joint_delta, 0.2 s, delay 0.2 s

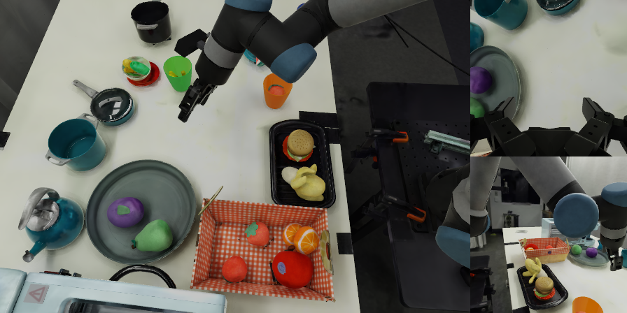R joints -218 -64 111 -149 -62 -10, 623 -165 125, 43 26 -87, -32 -85 -42, 85. Camera 499 274 750, 2 -46 -89, -100 -7 1

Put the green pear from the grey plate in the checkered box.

R674543443560488368501
